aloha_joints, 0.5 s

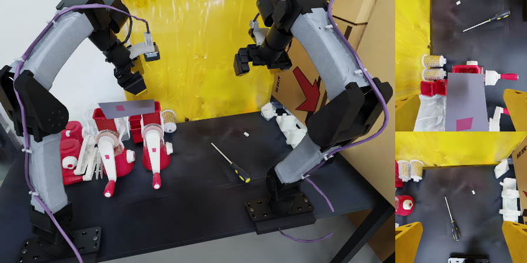R joints 8 71 100 -85 3 6, 254 -285 347, 55 2 -84, 1 -100 -2, 93. L joints -32 109 133 -90 20 52, 305 50 323, 14 -49 -86, -99 -5 -13, 92. Camera -371 20 665, 76 -16 -63, -20 -98 1
[-0.567, 1.900, 2.319, -1.573, 0.343, 0.911, 0.99, 0.135, 1.246, 1.742, -1.483, 0.052, 0.109, 1.00]

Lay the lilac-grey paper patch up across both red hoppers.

[-0.566, 1.909, 2.317, -1.569, 0.349, 0.914, 1.00, 0.135, 1.246, 1.742, -1.483, 0.052, 0.109, 1.00]
